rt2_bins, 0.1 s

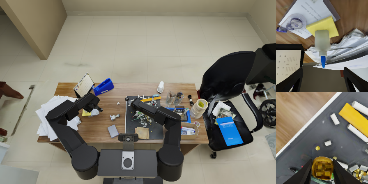R 487 1 53, 14 16 -98, 75 -67 0, 34. L 476 379 133, 19 56 -81, -94 33 1, 68. Camera -108 -45 1263, 54 0 -84, 1 -100 0

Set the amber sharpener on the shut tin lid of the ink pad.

0 128 127 128 128 128 127 182 128 128 128 128 128 128 79
